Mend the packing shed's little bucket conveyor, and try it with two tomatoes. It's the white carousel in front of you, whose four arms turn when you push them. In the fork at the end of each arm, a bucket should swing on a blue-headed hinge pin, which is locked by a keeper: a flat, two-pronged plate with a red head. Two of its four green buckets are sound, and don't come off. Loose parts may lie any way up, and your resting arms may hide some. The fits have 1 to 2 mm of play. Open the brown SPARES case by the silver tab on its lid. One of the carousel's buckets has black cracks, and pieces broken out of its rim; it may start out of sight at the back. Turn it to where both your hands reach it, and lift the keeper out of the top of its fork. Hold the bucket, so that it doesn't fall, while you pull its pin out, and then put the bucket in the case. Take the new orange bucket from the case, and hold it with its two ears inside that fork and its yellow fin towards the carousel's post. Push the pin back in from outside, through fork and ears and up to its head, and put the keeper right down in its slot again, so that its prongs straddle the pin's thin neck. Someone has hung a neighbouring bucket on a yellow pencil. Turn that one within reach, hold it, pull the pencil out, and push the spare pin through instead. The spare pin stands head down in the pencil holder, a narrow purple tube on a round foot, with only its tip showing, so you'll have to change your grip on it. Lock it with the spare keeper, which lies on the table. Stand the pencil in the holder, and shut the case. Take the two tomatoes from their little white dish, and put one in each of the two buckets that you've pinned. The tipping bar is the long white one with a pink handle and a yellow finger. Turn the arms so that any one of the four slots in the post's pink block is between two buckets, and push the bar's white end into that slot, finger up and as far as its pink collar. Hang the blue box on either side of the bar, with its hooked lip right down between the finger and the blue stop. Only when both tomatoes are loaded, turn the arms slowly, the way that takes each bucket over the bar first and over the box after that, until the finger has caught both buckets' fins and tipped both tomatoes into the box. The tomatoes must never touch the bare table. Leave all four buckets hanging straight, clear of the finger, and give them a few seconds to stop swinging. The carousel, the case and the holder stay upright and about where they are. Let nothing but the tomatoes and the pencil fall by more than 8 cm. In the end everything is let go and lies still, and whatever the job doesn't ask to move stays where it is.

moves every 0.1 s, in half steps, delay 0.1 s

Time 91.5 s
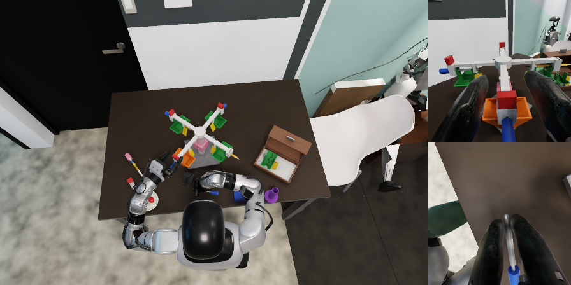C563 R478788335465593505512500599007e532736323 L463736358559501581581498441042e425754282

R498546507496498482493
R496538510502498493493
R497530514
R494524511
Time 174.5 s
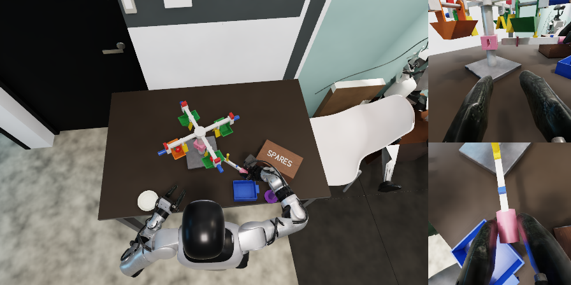C563 R532779354446575537558502581022e570732297 L464776336553500585585498447030e426753260

R491494508497498497490
R491502503
R489504503
R489506503
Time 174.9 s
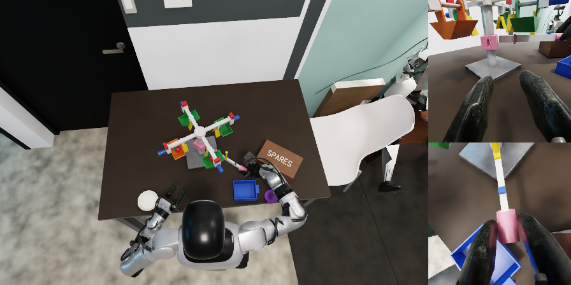C563 R531777356446576537557501582022e570731299 L464776336553500585585498447030e426753260

R486506505
R484506507
R483504508
R500500500
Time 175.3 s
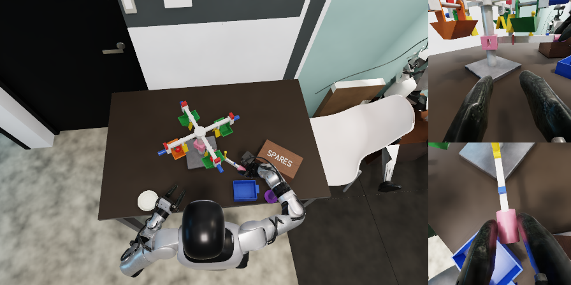C563 R530778356447577535557502582022e569732300 L464776336553500585585498447030e426753260

R500500500500500500490
hold
R494502497
R496504496
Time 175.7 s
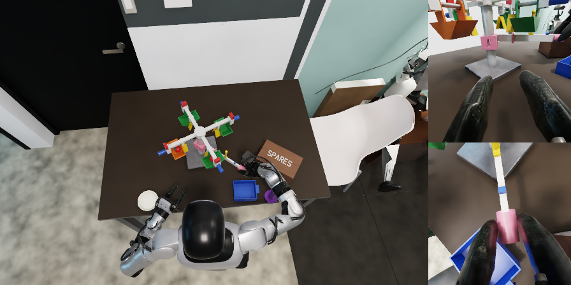C563 R530778356448577536558501582022e569732300 L464776336553500585585498447030e426753260

R494504497
R494504497
R497504494497498500490
R502502490496498499490
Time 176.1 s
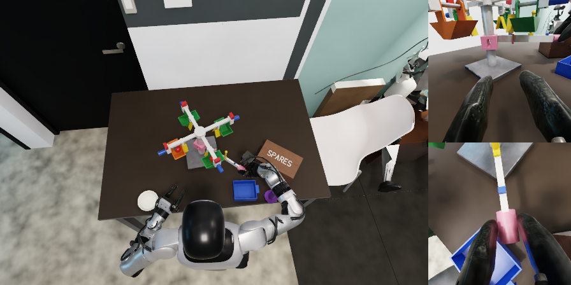C563 R530778356448578535558502582022e568732301 L464776336553500585585498447030e426753260

R500502492493498496490
R497500494494498494490
R494500497496500496490
R496504496
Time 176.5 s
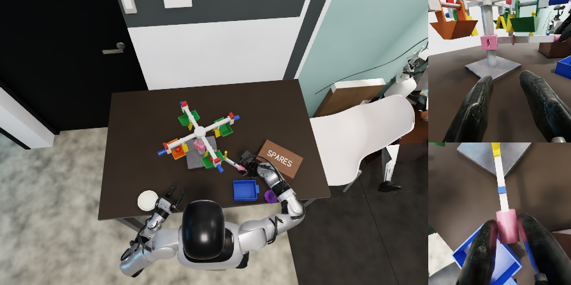C563 R530778356449580533557502582022e568731301 L464776336553500585585498447030e426753260

R497502497
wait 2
R499500501
R500498503
hold
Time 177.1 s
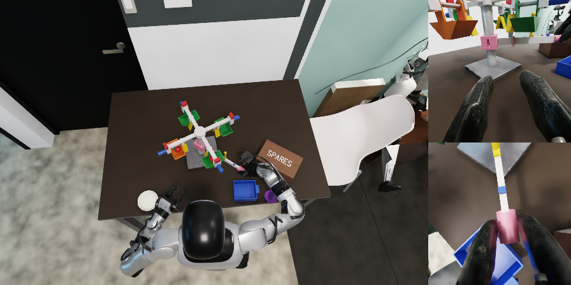C563 R530778355450580533557502582022e568731301 L464776336553500585585498447030e426753260

hold
R500500500
R499500501
R497500503
R496500504
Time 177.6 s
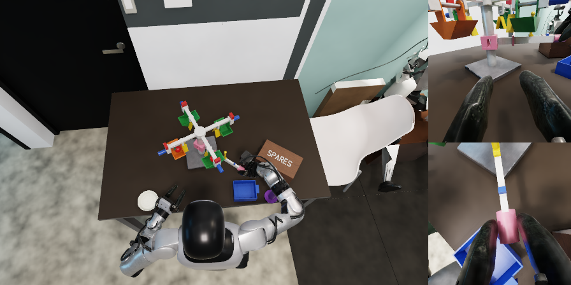C563 R530778356450580532557503582022e568731302 L464776336553500585585498447030e426753260

R496502504
R496502504
R494500506
R493500507
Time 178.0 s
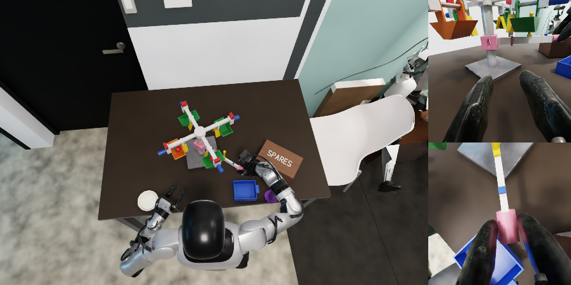C563 R529778356450580532557503582022e567731303 L464776336553500585585498447030e426753260

R490500507
R489500508
R487500510499498501490
R487500510496498504490
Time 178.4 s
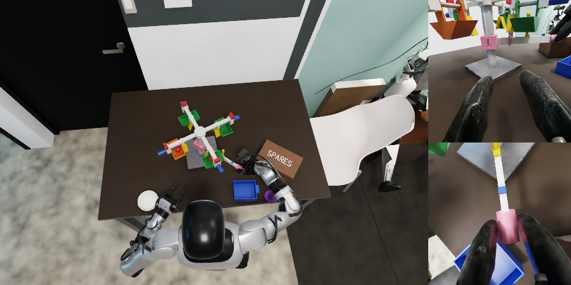C563 R527778357450580532557503582022e566732304 L464776336553500585585498447030e426753260

R490500510493498504490
R489500508
R487500510
R486502508
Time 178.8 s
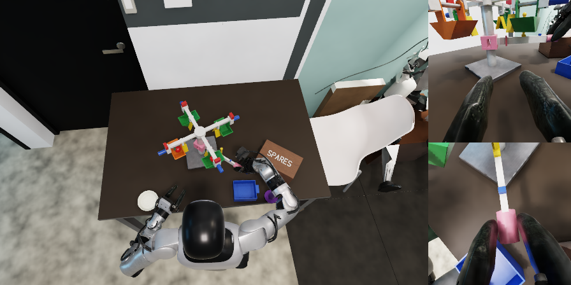C563 R525778359448580530557507582022e564732307 L464776336553500585585498447030e426753260

R486502508
R486500508
R487500510
R487500510
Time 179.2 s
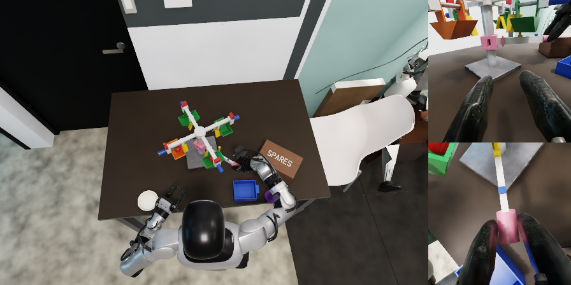C563 R523778361448580529557507582022e562733309 L464776336553500585585498447030e426753260

R486500508503500497490
R500500500500500500490
R500500500
R503500497
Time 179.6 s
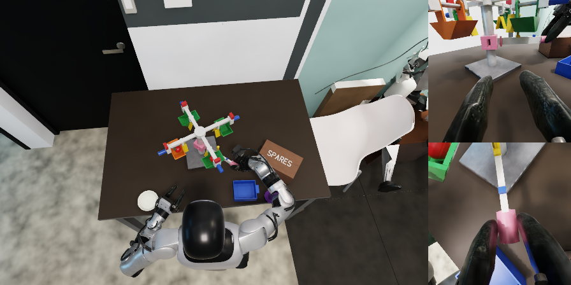C563 R522778361448581529557507582022e561733310 L464776336553500585585498447030e426753260

hold
hold
R500500500504500496490
R500500500507500493490
R500500500507500493490
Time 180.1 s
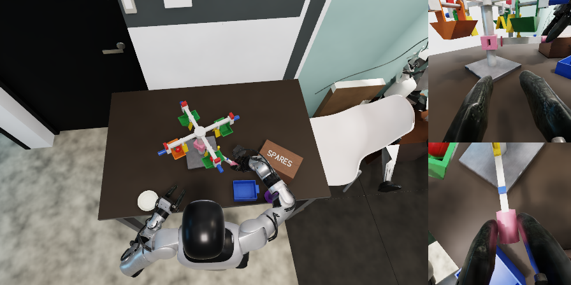C563 R522778361449581530557506582022e562733310 L464776336553500585585498447030e426753260

R499498501
R497498503
R496500504
R491500506
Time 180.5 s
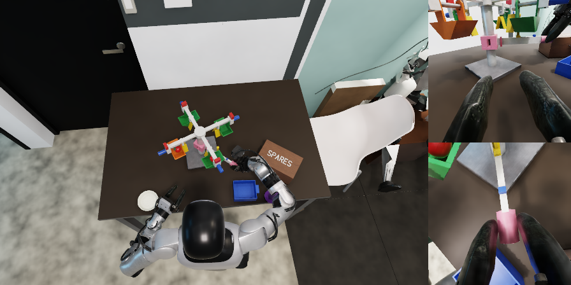C563 R522778361451581531557503582022e562733310 L464776336553500585585498447030e426753260

R491500506
R490500507
R489500508
R491500508
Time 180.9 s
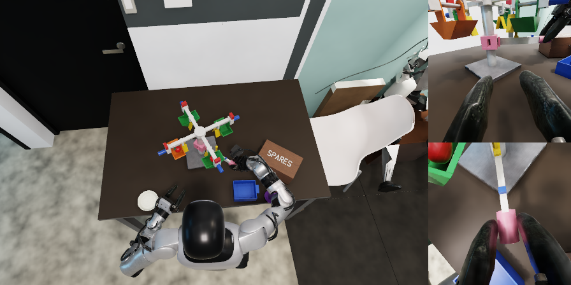C563 R520778362451581531557503582022e561733311 L464776336553500585585498447030e426753260

R496500504
hold
R497498503
R497498503
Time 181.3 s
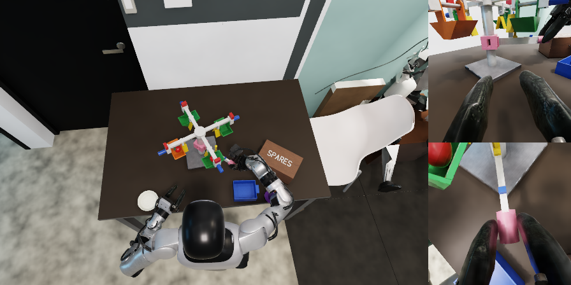C563 R520778363451581531557504582022e560733311 L464776336553500585585498447030e426753260

R497498503
hold
R500500500500500500490
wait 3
R500498500500500500523
R501498499500500500523
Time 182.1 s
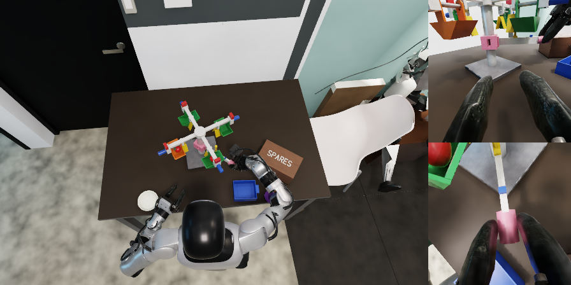C563 R520778363451581531557503582023e560733311 L464776336553500585585498447030e426753260

R510482493500500500519
R519468485
R529460478499498501500
R529462475499494501500
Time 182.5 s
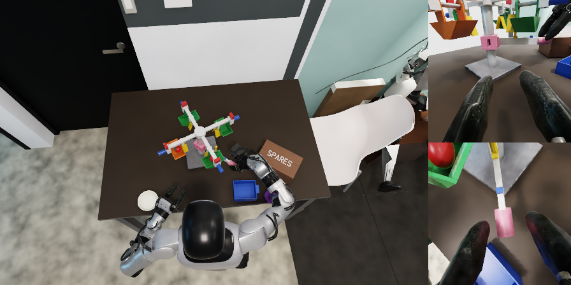C563 R522775362452581532557501582043e562731310 L464776336553500585585498447030e426753260

R533482468500480500500
R533500462501466499500
R536528457503448494500
R538548453504436490500
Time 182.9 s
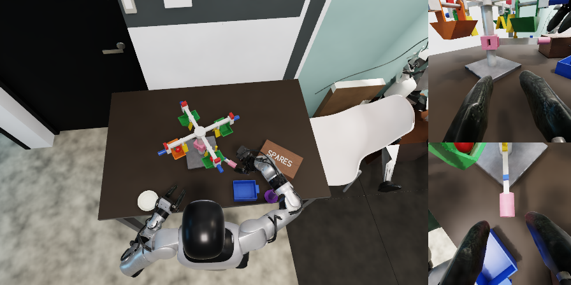C563 R527772357447581526545501589043e566728306 L464776336553500585585498447030e426753260

R532572452500434492500
R525584454497438491500
R515580463494452494500
R512568472493464496500
